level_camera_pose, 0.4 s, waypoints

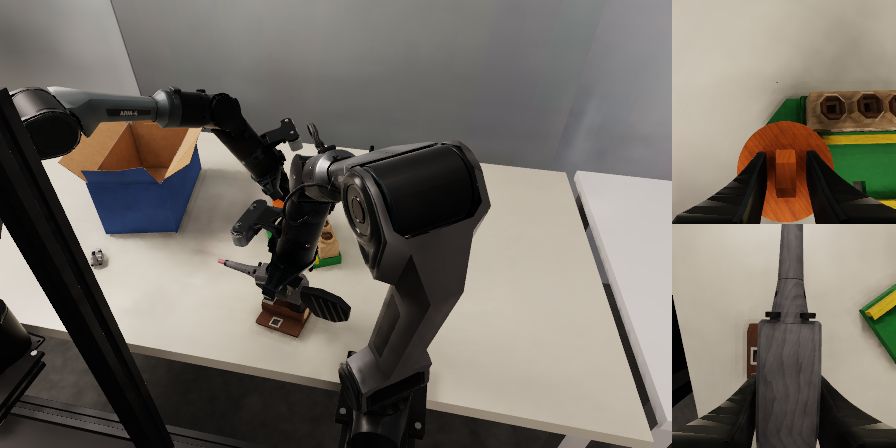R -75 548 507, -23 97 8, 37 1 93, 34. L -88 537 736, 48 87 13, 27 0 -96, 27. Camera 630, 1 64 77, 100 -1 0
R481637377477597508537501593034 L478634434548587513527500404027

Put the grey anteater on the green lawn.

R481635377477597509537500593000 L478633434548587513527500404028
